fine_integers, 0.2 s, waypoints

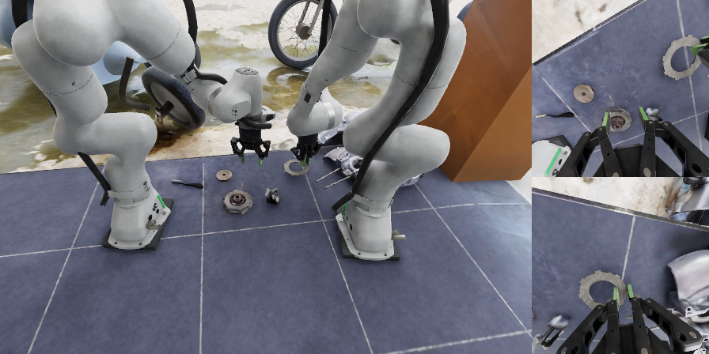R 262 -197 49, 0 -1 -100, 47 -88 1, 22. L 178 14 115, 0 0 -100, -12 -99 0, 62. Camera -610 -80 788, 72 4 -69, 5 -100 0
26181,-19678,4879,30356,7527,1,2200,17809,1379,11456,-31356,1915,11,6154

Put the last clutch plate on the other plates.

21623,-12470,8218,30722,6813,-50,0,21919,6641,12577,-31365,1782,21,6178
